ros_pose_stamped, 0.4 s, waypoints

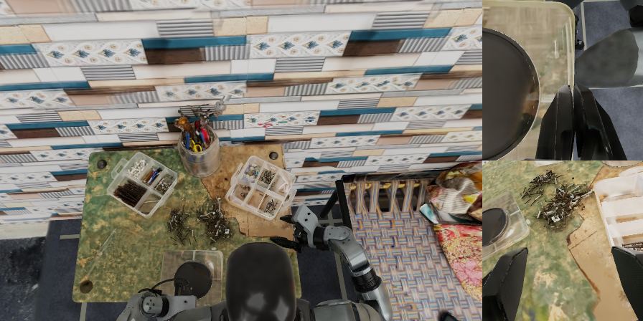R 242 -69 125, 32 82 -46, 84 -48 -26, 64. L 56 171 16, -2 -59 -81, -100 4 -1, 2. Camera -38 52 1095, 45 -2 -89, -3 -100 1
right_pose: {position: {x: 0.2421, y: -0.0685, z: 0.1251}, orientation: {x: -0.771, y: -0.372, z: -0.379, w: 0.352}}
right_gripper: {position: 0.0636}
left_pose: {position: {x: 0.0556, y: 0.1713, z: 0.0162}, orientation: {x: 0.656, y: -0.687, z: 0.218, w: 0.223}}
left_gripper: {position: 0.0020}

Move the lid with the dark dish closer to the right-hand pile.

right_pose: {position: {x: 0.2371, y: -0.0583, z: 0.1211}, orientation: {x: -0.767, y: -0.392, z: -0.371, w: 0.348}}
right_gripper: {position: 0.0633}
left_pose: {position: {x: 0.0548, y: 0.1710, z: 0.0164}, orientation: {x: 0.658, y: -0.684, z: 0.218, w: 0.226}}
left_gripper: {position: 0.0156}
